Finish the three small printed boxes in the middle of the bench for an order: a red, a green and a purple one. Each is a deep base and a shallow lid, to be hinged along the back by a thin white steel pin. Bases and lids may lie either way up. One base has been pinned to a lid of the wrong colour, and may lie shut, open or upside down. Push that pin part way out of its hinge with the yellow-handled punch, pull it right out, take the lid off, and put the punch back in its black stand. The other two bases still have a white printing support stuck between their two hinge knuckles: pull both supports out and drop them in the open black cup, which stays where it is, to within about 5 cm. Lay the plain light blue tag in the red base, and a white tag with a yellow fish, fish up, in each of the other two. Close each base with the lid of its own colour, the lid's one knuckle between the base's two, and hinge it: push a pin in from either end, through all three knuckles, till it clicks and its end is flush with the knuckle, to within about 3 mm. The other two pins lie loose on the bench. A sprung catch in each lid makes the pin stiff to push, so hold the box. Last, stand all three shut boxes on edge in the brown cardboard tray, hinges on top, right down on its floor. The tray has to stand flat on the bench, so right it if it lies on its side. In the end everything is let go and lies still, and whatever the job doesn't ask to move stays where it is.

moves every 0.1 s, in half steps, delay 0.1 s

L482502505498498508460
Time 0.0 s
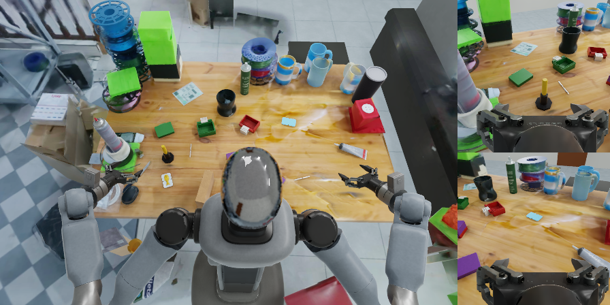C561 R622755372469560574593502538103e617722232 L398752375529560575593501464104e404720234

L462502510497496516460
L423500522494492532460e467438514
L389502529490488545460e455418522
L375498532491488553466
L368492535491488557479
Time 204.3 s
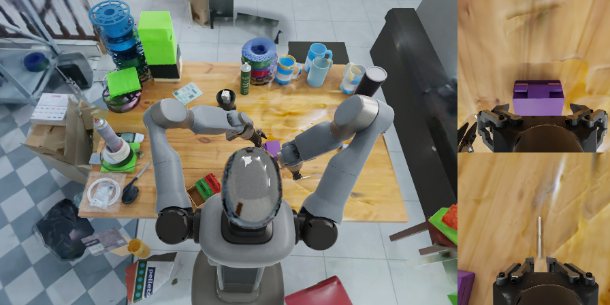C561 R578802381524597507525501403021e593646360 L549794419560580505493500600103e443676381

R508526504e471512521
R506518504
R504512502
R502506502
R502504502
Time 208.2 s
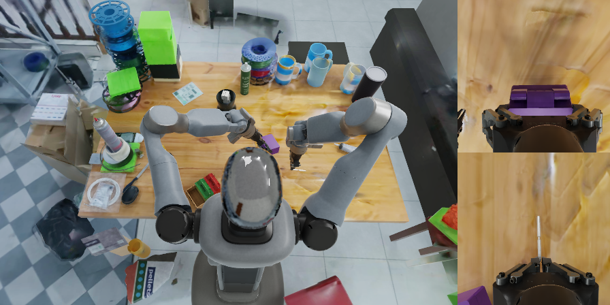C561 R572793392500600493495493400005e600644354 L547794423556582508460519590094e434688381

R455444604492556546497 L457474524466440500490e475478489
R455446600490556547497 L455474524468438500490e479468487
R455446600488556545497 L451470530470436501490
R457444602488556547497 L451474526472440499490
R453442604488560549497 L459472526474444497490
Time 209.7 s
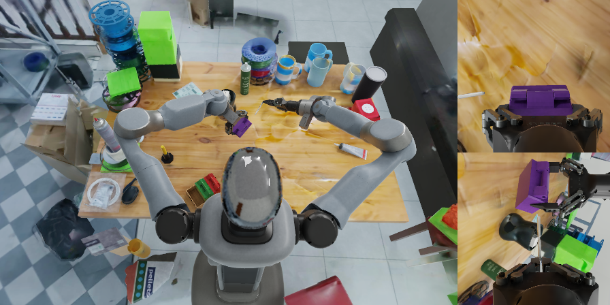C561 R537752461421536549451415483005e625674354 L514777439539590522436543436094e416682372

R471510481496504506497 L492492510500490498490
R477510481 L496494508
R487506489 L500496504
R494502494 L502496504
R496500498 L502496504
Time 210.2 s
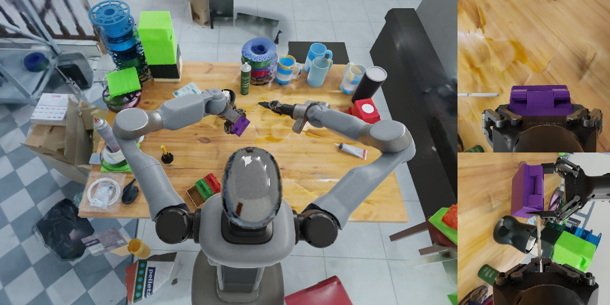C561 R533754458421534551453413486005e625675355 L513777440538590523441543431094e415682371

R496500498 L502496504
R496500498 L500496502
R498500498
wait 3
R492506494498500502497
R485512489496498502497
R490510491
R496502496
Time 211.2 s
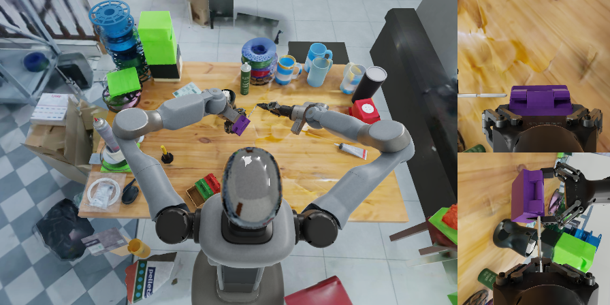C561 R531755457420534550454412487005e625675355 L513776440538589523441543432094e415682371

hold
hold
R494500496
R490502492
R488504491
R490506491
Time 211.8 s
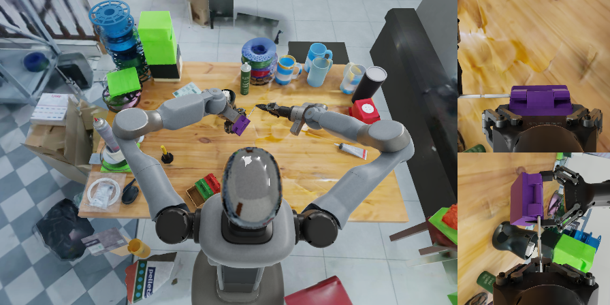C561 R529755456420534550455412487005e625675355 L513776440538589523441543432094e415682371

R492506490
R491506488
R494504492
R498502496
hold
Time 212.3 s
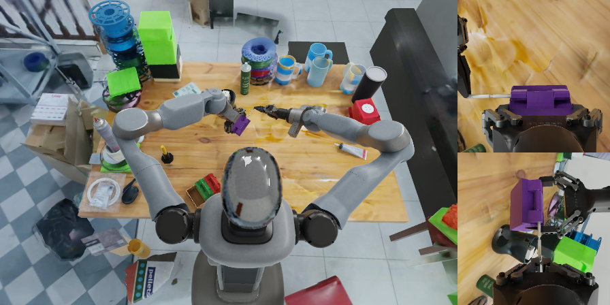C561 R528757454420534550455412487005e625676355 L513776441538589523441543432094e415682371

hold
R496504494
R491508488
R485512483
R483512481
R483514479
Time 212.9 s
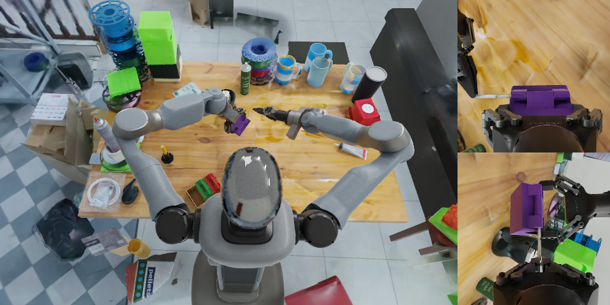C561 R526758452420534550455412487005e625676355 L513776441538589524441543432094e415682371

R483514477
R481514475
R481514475
R479516473
R476516469 L506496504
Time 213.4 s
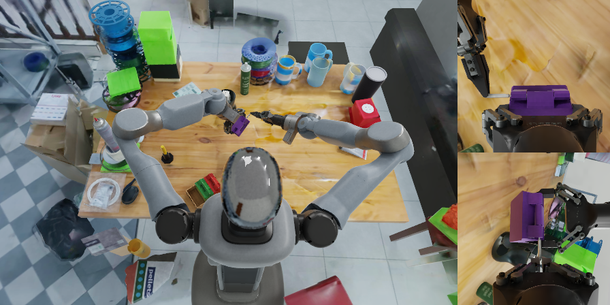C561 R523760448421534552454412487005e625677355 L512777440537590523441542431094e415682371

R479512473 L508494506
R490504491 L504496504
R496500498
R496498498
hold
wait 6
